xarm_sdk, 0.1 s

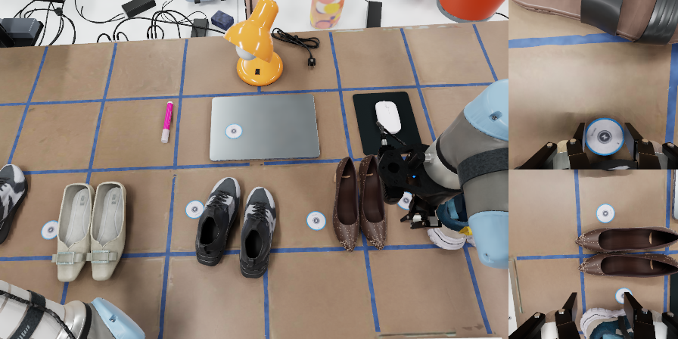R 356 -273 201, 0 0 -100, 100 -3 0, 57. L 465 855 16, 0 0 -100, 100 -2 0, 49. Camera 161 -1 815, 42 3 -91, -2 -100 -4
right.set_servo_cartesian([356.4, -273.0, 201.4, -180.0, 0.1, 88.0])
right.set_gripper_position(555)
left.set_servo_cartesian([465.3, 854.9, 15.6, -179.8, -0.1, 89.1])
left.set_gripper_position(472)

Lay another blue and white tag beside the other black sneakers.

right.set_servo_cartesian([356.6, -272.8, 201.3, -180.0, 0.1, 88.0])
right.set_gripper_position(552)
left.set_servo_cartesian([464.4, 855.2, 12.6, -179.8, -0.1, 89.1])
left.set_gripper_position(618)
